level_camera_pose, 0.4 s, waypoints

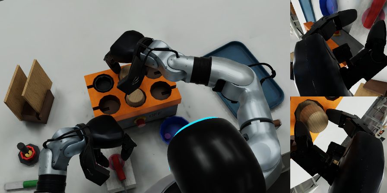R -46 815 453, 6 100 -2, -91 6 41, 42, tips 11 61 133, 10 108 133, -36 41 63. L -73 863 239, 12 95 -29, -93 1 -36, 32, tips 3 -68 130, 3 -104 131, -41 -45 60. Camera 950, 0 90 43, 100 0 0
R489704363506600498409506541042t500500500i500500500m500500500 L482716310512595471407501464032t500500500i500500500m500500500

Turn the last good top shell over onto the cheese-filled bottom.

R489706363506600497409507541057t500498500i500502500 L482716310512595471407501463038t500499500i500501500
